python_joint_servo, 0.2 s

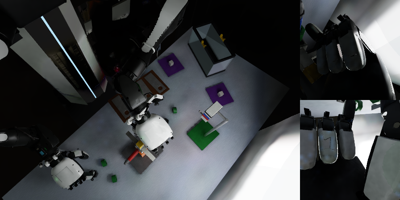R joints -72 -52 41 57 66 -65, 351 -219 33, 20 74 -64, -96 26 1, 48, tips 39 104 69, 40 32 75, 23 74 8, 39 72 -5, 53 72 -17. L joints 8 -85 54 -108 -68 158, 451 19 175, 5 -49 -87, 100 7 1, 38, tips 30 -104 72, 31 -40 76, 19 -74 9, 32 -73 -5, 47 -73 -20. Camera 541 -50 857, -27 23 -93, 65 76 0
right.servo_j([-1.256, -0.915, 0.712, 0.994, 1.160, -1.140])
right.gripper.move(0.048)
right.move_thumb(0.039, 0.104, 0.069)
right.move_index(0.040, 0.032, 0.075)
right.move_middle(0.023, 0.074, 0.008)
right.move_ring(0.039, 0.072, -0.005)
right.move_little(0.053, 0.072, -0.017)
left.servo_j([0.136, -1.486, 0.936, -1.891, -1.194, 2.766])
left.gripper.move(0.038)
left.move_thumb(0.030, -0.104, 0.072)
left.move_index(0.031, -0.040, 0.076)
left.move_middle(0.019, -0.074, 0.009)
left.move_ring(0.032, -0.073, -0.005)
left.move_little(0.047, -0.073, -0.020)

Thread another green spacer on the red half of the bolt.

right.servo_j([-1.248, -0.930, 0.714, 1.001, 1.175, -1.146])
right.gripper.move(0.047)
right.move_thumb(0.039, 0.103, 0.069)
left.servo_j([0.133, -1.478, 0.931, -1.892, -1.194, 2.769])
left.gripper.move(0.046)
